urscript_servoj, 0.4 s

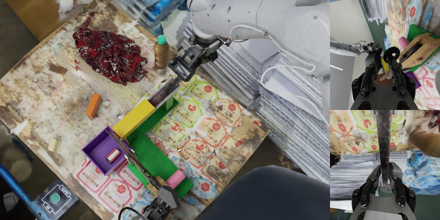R joints 40 -73 -89 -73 -25 -47 -7, 488 -350 140, 0 0 -100, 100 8 0, 20. L joints 7 -48 45 -115 140 26 -20, 248 -29 127, 20 -95 -25, 9 27 -96, 14. Camera 205 23 998, 25 -21 -95, -64 -77 0
servoj([0.7057, -1.2761, -1.5453, -1.2749, -0.4420, -0.8243, -0.1163]) # right
rq_move(212) # right
servoj([0.1198, -0.8416, 0.7937, -2.0095, 2.4433, 0.4491, -0.3446]) # left
rq_move(226) # left

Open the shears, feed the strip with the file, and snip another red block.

servoj([0.7095, -1.3184, -1.5871, -1.2848, -0.4122, -0.8058, -0.1469]) # right
rq_move(255) # right
servoj([0.0327, -0.7974, 0.7813, -2.0793, 2.3799, 0.4209, -0.2925]) # left
rq_move(228) # left
